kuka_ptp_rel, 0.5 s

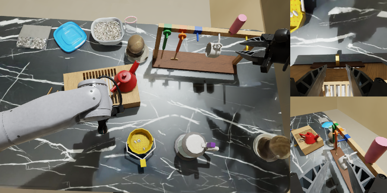R joints 13 -19 -26 -72 68 6 60, 509 -301 292, 40 71 -57, 87 -50 0, 32. L joints 33 -44 -8 -112 32 -13 -83, 337 122 79, 7 1 -100, -19 98 0, 36. Camera 164 3 854, 30 -3 -95, 3 -100 4

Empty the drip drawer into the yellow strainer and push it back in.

R: GRIP(32.1)
L: PTP_REL {A1 1.74, A2 -1.12, A3 1.55, A4 2.95, A5 2.71, A6 0.46, A7 2.74}
L: GRIP(35.9)
